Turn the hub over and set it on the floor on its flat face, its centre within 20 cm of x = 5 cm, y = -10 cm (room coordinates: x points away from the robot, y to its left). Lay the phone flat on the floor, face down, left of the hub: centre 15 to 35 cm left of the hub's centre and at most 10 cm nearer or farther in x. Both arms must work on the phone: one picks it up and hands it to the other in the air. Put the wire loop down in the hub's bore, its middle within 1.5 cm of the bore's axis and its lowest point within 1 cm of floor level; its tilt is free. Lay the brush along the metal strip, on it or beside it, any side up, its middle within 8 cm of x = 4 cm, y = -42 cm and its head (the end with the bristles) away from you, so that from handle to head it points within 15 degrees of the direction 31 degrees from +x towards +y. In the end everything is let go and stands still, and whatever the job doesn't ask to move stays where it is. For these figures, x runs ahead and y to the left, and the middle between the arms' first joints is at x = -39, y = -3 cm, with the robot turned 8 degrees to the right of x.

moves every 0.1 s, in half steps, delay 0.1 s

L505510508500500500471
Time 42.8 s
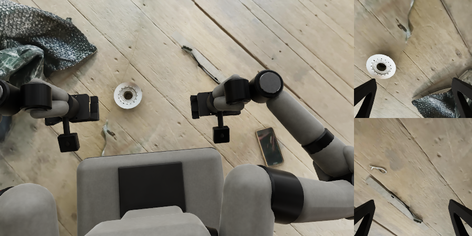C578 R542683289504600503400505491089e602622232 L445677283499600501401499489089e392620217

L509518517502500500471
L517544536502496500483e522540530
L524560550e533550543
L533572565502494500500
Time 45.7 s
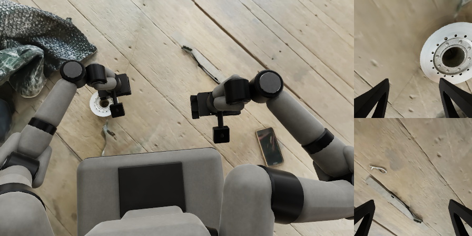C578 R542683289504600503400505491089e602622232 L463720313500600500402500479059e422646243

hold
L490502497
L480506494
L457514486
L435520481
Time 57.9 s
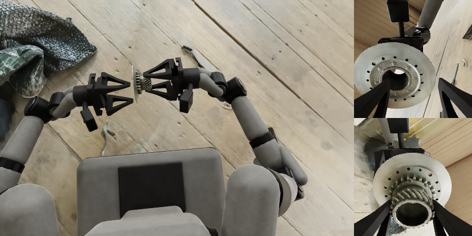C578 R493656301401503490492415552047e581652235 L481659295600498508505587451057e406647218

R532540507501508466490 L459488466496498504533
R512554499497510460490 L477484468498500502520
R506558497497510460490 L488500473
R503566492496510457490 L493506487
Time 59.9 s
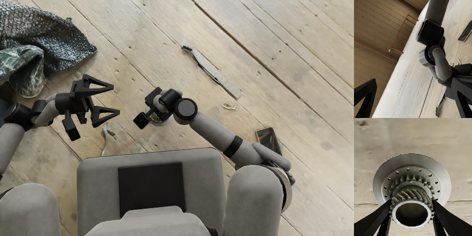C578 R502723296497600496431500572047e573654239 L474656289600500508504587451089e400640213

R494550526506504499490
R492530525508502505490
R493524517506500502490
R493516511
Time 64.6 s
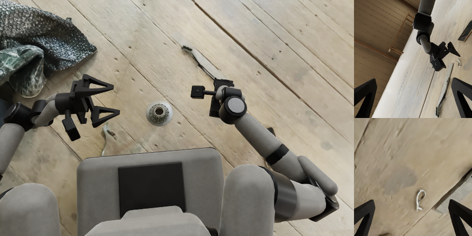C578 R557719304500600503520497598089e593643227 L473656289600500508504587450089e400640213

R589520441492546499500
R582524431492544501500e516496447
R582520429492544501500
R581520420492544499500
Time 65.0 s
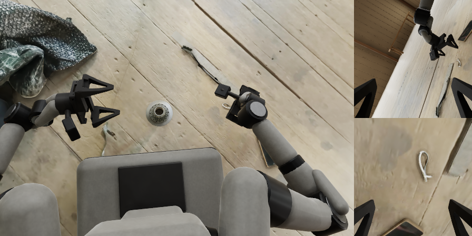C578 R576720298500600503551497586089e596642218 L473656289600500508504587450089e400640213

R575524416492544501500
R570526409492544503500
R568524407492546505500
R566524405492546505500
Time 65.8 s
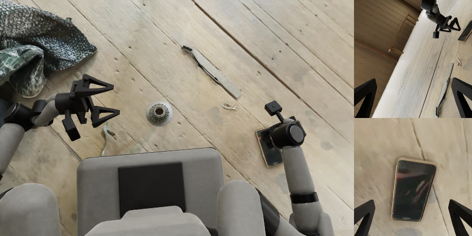C578 R609721274502600503592497538089e590650196 L473656289600500508504587450089e400640213

R520562453496520506500
R502552474498508504500
R497532492
R499506510
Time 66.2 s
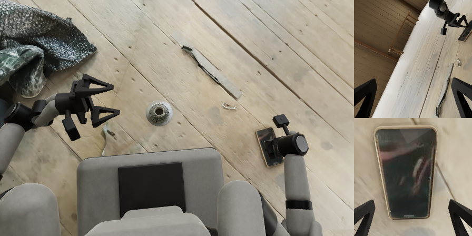C578 R614732265500600500597500525089e585654193 L473656289600500508504587450089e400640213

R499500508e494508505
Re494506501
R494502500
R494502500
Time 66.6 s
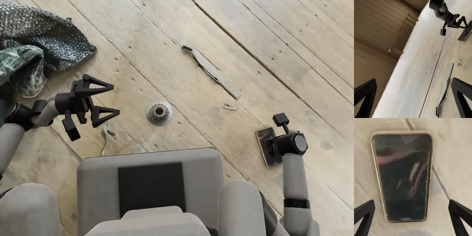C578 R615732266501600501597498525089e585655193 L473656289600500508504587450089e400640213

R496502500
R494502500
R494500500
R496500500
R496500500
R496500500
R496500500
R496500500
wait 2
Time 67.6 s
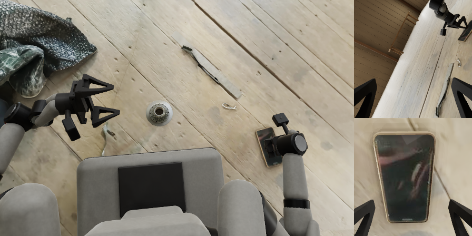C578 R614732266500600501597500525089e584655193 L473656289600500508504587450089e400640213

hold
hold
R499508490
R500514480
R501524468
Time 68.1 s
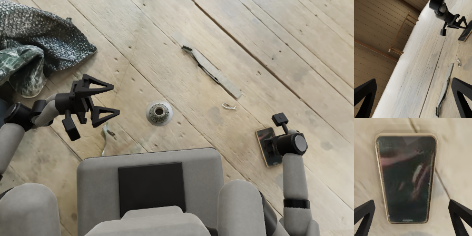C578 R614732267499600501596500526089e584655193 L473656289600500508504587450089e400640213

R502536454
R501542458
R502540470
R501530486
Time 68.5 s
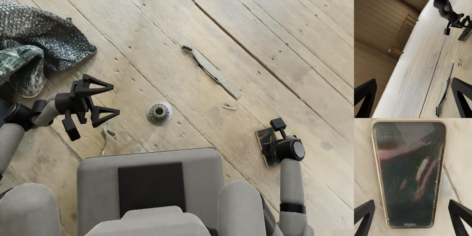C578 R614737262499600501597500526089e581657190 L473656289600500508504587450089e400640213

R501526490
R504512500
R506506504
R504502504
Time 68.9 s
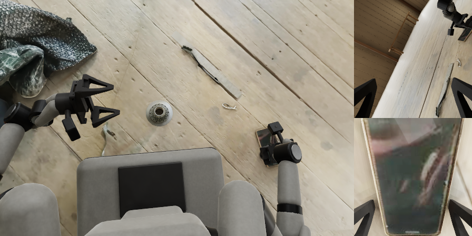C578 R614742260499600500597501526089e580658190 L473656289600500508504587450089e400640213

R504502502e492508503
R504500502500500498460e492508501
R498500502500500500460
R500500502500500500460
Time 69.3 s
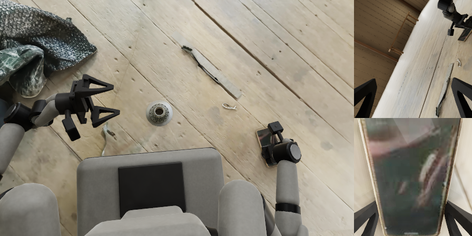C578 R614742260500600500597500526076e579659191 L473656289600500508504587450089e400640213

R500500502500500500460
R500500502500500500460
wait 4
R500486500
R500472500
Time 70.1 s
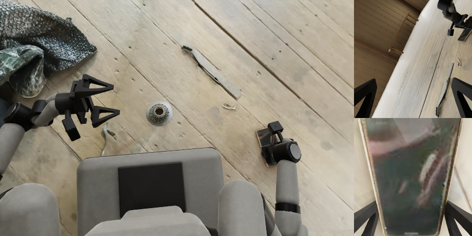C578 R614742260499600500597501526076e579659191 L473656289600500508504587450089e400640213

R494440503502498500490
R496414502504496500490
R473412512512484505490
R450422526517476509490
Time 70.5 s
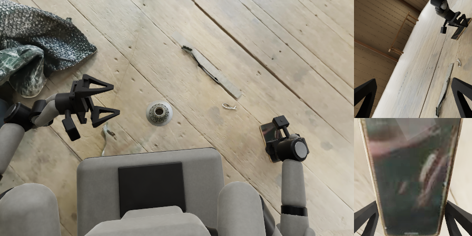C578 R613728265499600505596500529076e581656188 L473656289600500508504587450089e400640213

R435440537523470514490
R432454547527468514490e460520477
R430462546529470516490e453528482
R431458553529472516490
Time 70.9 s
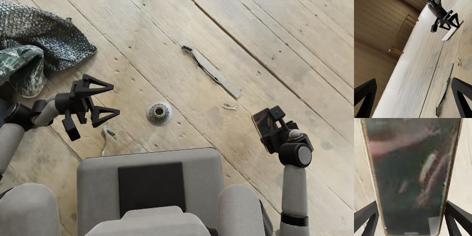C578 R600715275487597521587501549076e578657184 L473656289600500508504587450089e400640213

R435450563531470515490
R434444569535468513490
R432444567535468515490e473522512
R433446561533470515490
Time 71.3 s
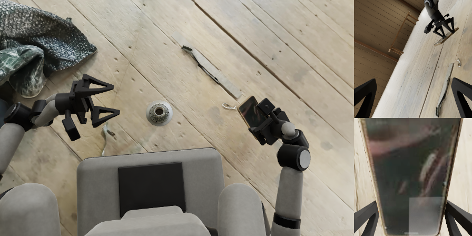C578 R587707286470589535574498567076e573660183 L473656289600500508504587450089e400640213

R425446556533468515490
R420448548533468515490
R418450539535468515490
R419450537535468515490
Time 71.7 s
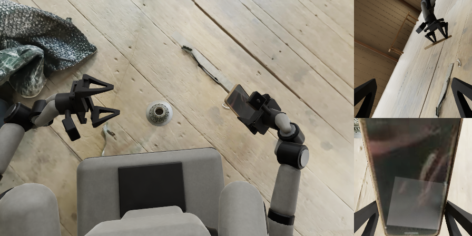C578 R572698295453576544558489581076e569663186 L473656289600500508504587450089e400640213

R419452531533470517490
R421454528533470517490e483514517
R422454522535470515490e483514517
R418454519533470517490
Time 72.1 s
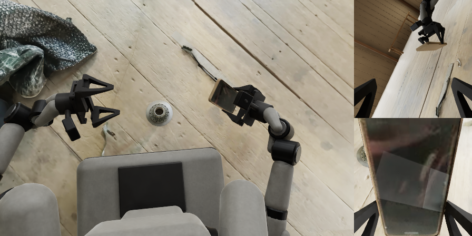C578 R555689301435560547539474588076e567666188 L473656289600500508504587450089e400640213

R418454515533468517490
R419452513533468517490
R419454509533470515490
R417454507535470517490
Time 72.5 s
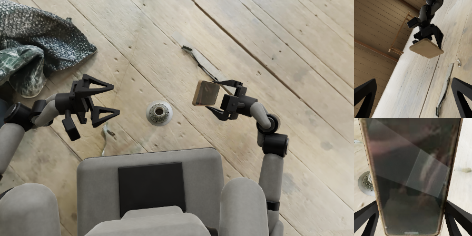C578 R538682302419543540522459588076e566668193 L473656289600500508504587450089e400640213

R417452503535470517490
R419452503533470517490
R416452501533470517490
R414450501535470519490
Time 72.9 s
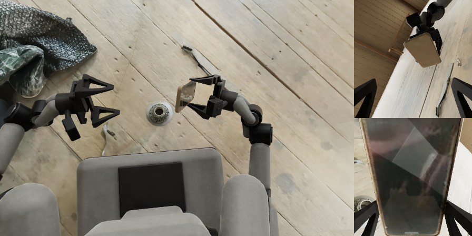C578 R520675302407526527507441581076e565669200 L473656289600500508504587450089e400640213

R414452497533470517490
R414454497533470517490
R414454495533472515490
R416458493531472515490
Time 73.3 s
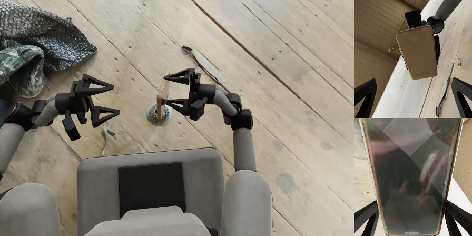C578 R502668300401510509498425567076e563670211 L473656289600500508504587450089e400640213

R430462492527476512490
R444466497521480512490
R464474499515488509490
R478482500509494507490
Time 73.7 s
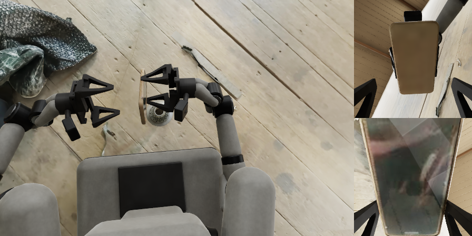C578 R489662298400503493494415553076e558670221 L473656289600500508504587450089e400640213

R492490501504498504490e507494511
R496494502e511494507
R502492502
R504494502
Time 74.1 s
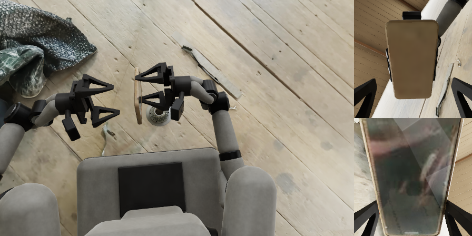C578 R486661298400502491494414550076e558670224 L473656289600500508504587450089e400640213

R502494502
R502494502
R504492502
R504492502
R502494502
R502494502
R502494502
R502492502
R504492502
R502496500
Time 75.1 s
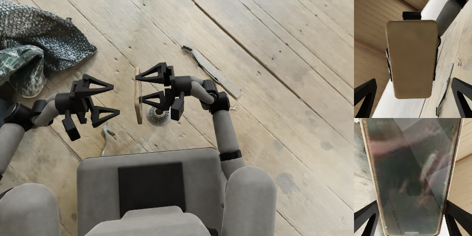C578 R486661298400502491494414551076e558670224 L473656289600500508504587450089e400640213

R502496502
R502494502 L510498501
R502496500 L520498502
R502496502 L540494499
R502496502 L554494498
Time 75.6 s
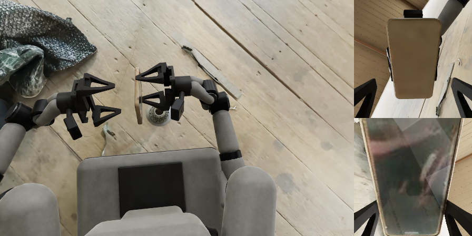C578 R486661298400502491494414550076e558670224 L475656290600500509504587450089e400641213

R502496502 L552494498
R502494500 L544498500
R502494500 L538498499
R502496500 L536498499
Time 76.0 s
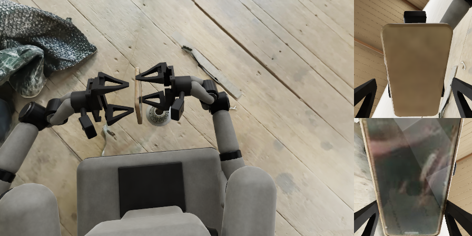C578 R486661298400501491494414550076e558670224 L484655291600500509505587450089e403644214

R502496500 L526498498
R502496500 L520500498
R502496500 L512500497
R502496500 L508500497
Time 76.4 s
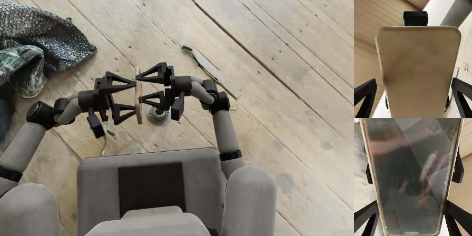C578 R486661298400501491494414551076e558670224 L488655291600499509505587450089e405646214

L504500496500500500460
L504500496500500500460
L504498498500500500460
L504498498500500500460
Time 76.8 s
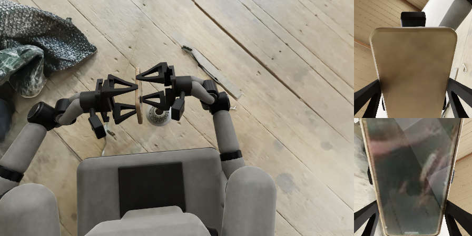C578 R487661298400501491495414551076e559670224 L488656291600500509504587450076e405647214

L504498500500500500460
L504498500
L502498500
hold
hold
L502498500
L502498500
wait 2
R500500500500500500515
R500500500500500500515
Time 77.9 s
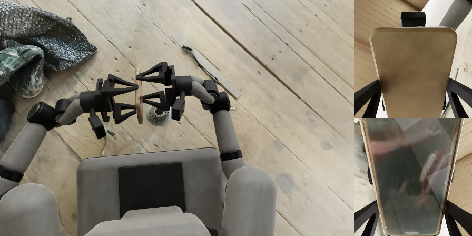C578 R487660298400501491495414551076e559670224 L489656291600500509504587450076e405647214

R500500500500500500514
R500506502 L502498496
R500506502 L502498498
R500504502 L500498498
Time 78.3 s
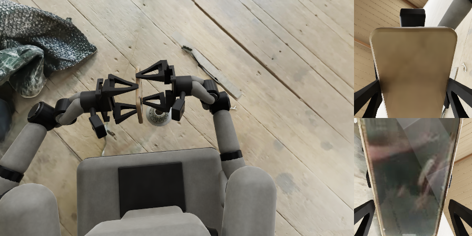C578 R487660298400501491495413550089e559669224 L489656291600501510504586450076e405646214

R500504502
R514504503 L486498497
R528502504 L472498498
R554506504498502496460 L446512496501502508490
R573512510499504492460 L426526502503502516490
R585538511494510481467 L431554506503504532490
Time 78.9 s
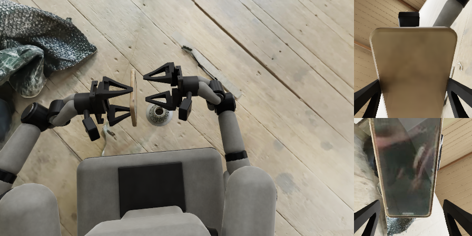C578 R493660298400500492496414551066e563668223 L483658289600504508501587450076e402644214

R585562511488516473487 L449564508506508543490
R590576509483522468500 L459568511508510549490
R584590501477522466500e542484453 L461566511508510549490
R580592501477524464500e538486455 L461570513506508549490
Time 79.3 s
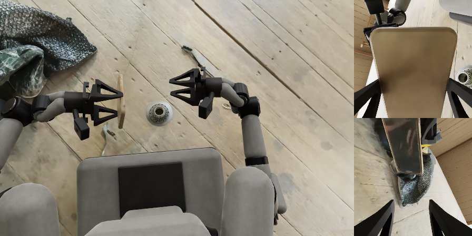C578 R511671302402518504487419558041e571665219 L474671290595532503473584454076e399638216

R580584503479524464500 L461570513506508547490
R572576500479524464500 L459570513506508547490
R566572499479526464500 L463568513506508547490
R558562499481526464500 L465568513504508547490
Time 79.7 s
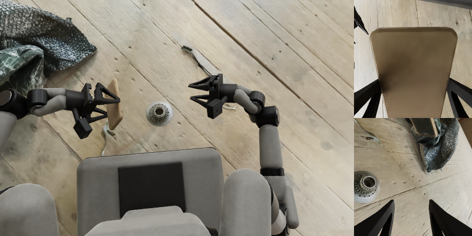C578 R527686304412544516479433571041e577663212 L466686291578562499442571460076e399636219

R554560498479526466500 L463568513504508545490
R552556498479524466500 L463568513506508545490
R550556498481524464500 L463568515506508547490
R548552496481524462500 L465568513506508547490
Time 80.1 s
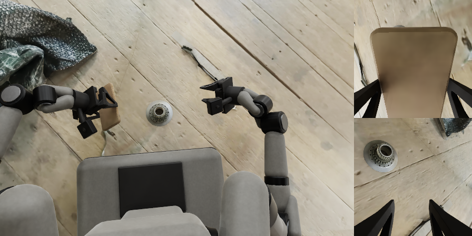C578 R538696306429566524479448582041e577663206 L459701292553585497420549467076e401638221

R547550494479526464500 L465566513506508547490
R547548494479526464500 L463568513506508547490
R545546496479524464500 L467570513506508545490
R539544495479524466500 L467584513504506543490
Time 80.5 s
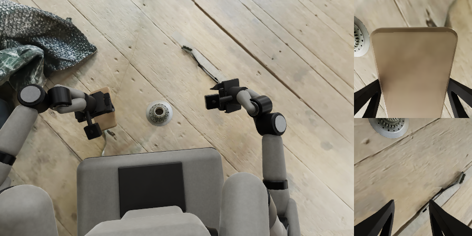C578 R548705308454585525484464592041e577663204 L452715294522598498406521475076e405643224

R538540497481524466500 L471596510503506538490
R540534501483524464500e522484522 L486592503500502522490
R541526509483522462500e529480537 L500580500
R545522512483522460500 L504558498
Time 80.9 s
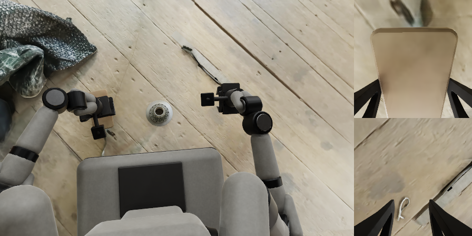C578 R556715306480597517494482598041e578662206 L446733296499600501403499477076e412650226

R545522514485524463500 L504542496
R545528512483524464500 L504528496
R545526512483526464500e512478567 L500522498
R541530515487524465500e506478573 L498512498
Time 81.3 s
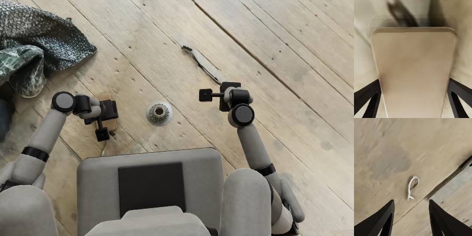C578 R564722306508600505508495600041e579660215 L447741296500600500403500477076e417653227

R547536518487520465500 L498506498
R537546515492516475500
R511550515497510488500 L498504498
R499538510e488498527 L496504498
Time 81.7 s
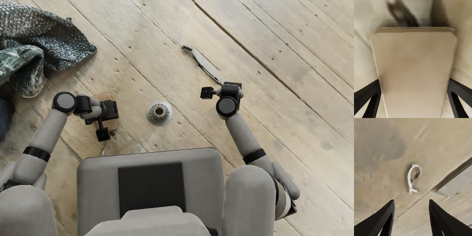C578 R572732307528596493520501598041e577659226 L447741296500600500403500477076e417654227

R499524508e500490522 L496502498
R505502514 L496502498
R509494513 L496502498
R503494508 L496502498
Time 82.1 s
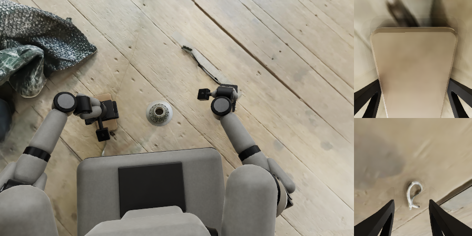C578 R571737307528596493521501598041e575659229 L447742296500600500403500477076e417654227

R503494508 L496502498
R503494508 L496502498
R501494506
R503496506
R503496506
R503494508
R503494506
R503496506
R503496506
R503496506
R503504508 L500500500500500500515
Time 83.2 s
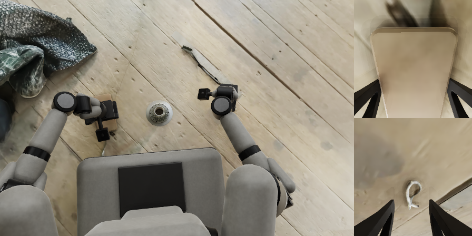C578 R571737307528596493521501598041e575659229 L447742296500600500403500478076e417654227

R507514509502504500500 L500500500500500500515
R508520505 L500500500500500500514
R500518506
R497510508e501492514 L502484502
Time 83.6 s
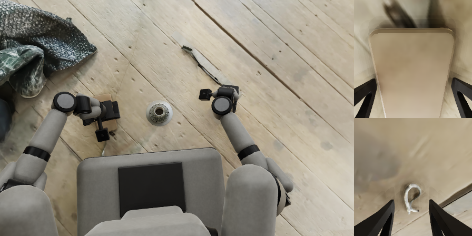C578 R572740307529595492523501597041e574660230 L447742295500600499403500477089e417654227

R499504508e505490516 L502470502
R501500510 L500440502
R507502507 L496420500
R504506502 L484402501
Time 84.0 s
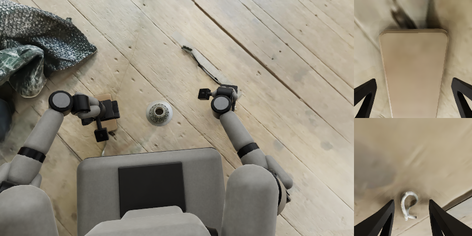C578 R572742308528596493523500597041e574659231 L448735294501600498402501478089e414651226

R502506504 L470398502
R502504502 L464410501
R502504500 L466424501
R502502500e507490509 L478448498
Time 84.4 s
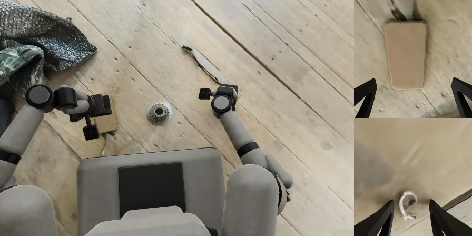C578 R572742308529596493523500597043e574659232 L443717294501600499402501478089e405642224

R502500500e509488509 L486464501
R500500500500500500460 L496482502
R500500500500500500460 L500490504
R500500500500500500473 L502494504
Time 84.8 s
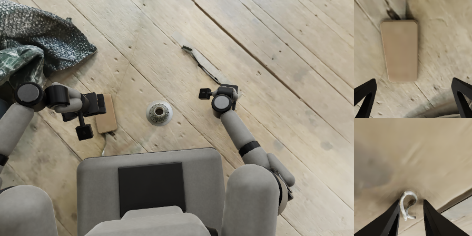C578 R572742308528596493523500597022e575658233 L441712293500600499402500478089e401637223

R500500500500500500484 L502494504
R500500500500500500484 L502494504
R500500502500500500484 L502494504
L502494504
L502494504
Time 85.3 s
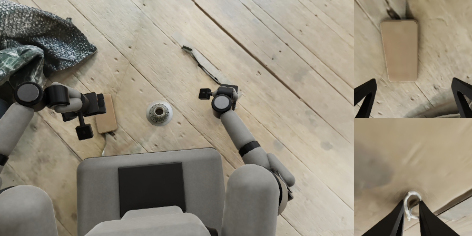C578 R572742308528596493523500597017e575658233 L441712293500600499402500478089e401637223

L502496502
hold
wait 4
R500486500
R500472498
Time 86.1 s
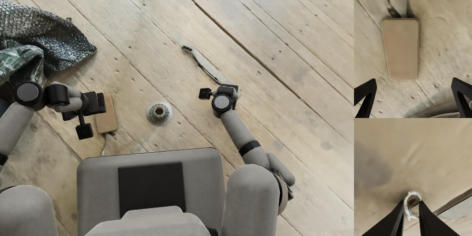C578 R572742309528596493523500597017e576657233 L441711294500600499402500478089e401637223

R488438499501498508490
R480414496501498516490
R463428489502494530490e556460481
R456460476499492540490e548468472
